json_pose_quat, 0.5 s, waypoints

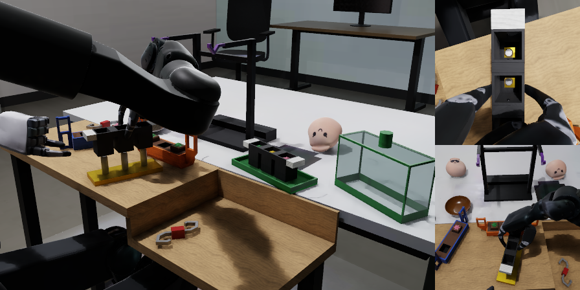R 378 10 102, -34 8 -94, 26 96 -1, 35, tips -3 92 169, -5 145 185, -15 93 120, -33 96 122, -55 97 119. L 249 46 89, 90 -25 -35, -27 -96 0, 49, tips -1 104 160, -1 175 166, 8 104 106, 27 105 107, 46 109 110. Camera -155 -801 418, 67 66 -34, 70 -72 -1
{"right": {"position": [0.378, 0.010, 0.102], "rotation": [0.177, -0.132, -0.975, -0.017], "gripper": 0.035, "thumb": [-0.003, 0.092, 0.169], "index": [-0.005, 0.145, 0.185], "middle": [-0.015, 0.093, 0.120], "ring": [-0.033, 0.096, 0.122], "little": [-0.055, 0.097, 0.119]}, "left": {"position": [0.249, 0.046, 0.089], "rotation": [0.078, 0.814, -0.110, 0.566], "gripper": 0.049, "thumb": [-0.001, 0.104, 0.160], "index": [-0.001, 0.175, 0.166], "middle": [0.008, 0.104, 0.106], "ring": [0.027, 0.105, 0.107], "little": [0.046, 0.109, 0.110]}}

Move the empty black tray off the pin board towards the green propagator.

{"right": {"position": [0.380, 0.010, 0.117], "rotation": [0.171, -0.133, -0.976, -0.020], "gripper": 0.000}, "left": {"gripper": 0.054, "index": [-0.001, 0.175, 0.167]}}
